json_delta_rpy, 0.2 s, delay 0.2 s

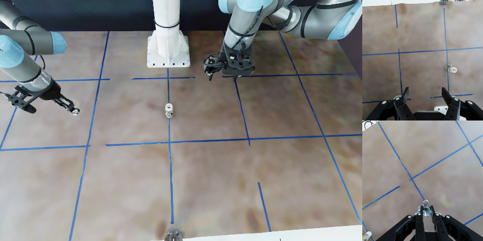R 475 -421 168, 0 0 -100, -53 -85 0, 24. L 451 203 295, 1 0 -100, -9 -100 0, 88. Camera 846 3 805, -41 6 -91, 6 100 4

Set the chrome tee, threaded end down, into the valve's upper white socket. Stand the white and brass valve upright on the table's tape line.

{"right": {"grip": 0.00}, "left": {"position": {"x": 0.2, "y": -0.3, "z": 0.0}}}
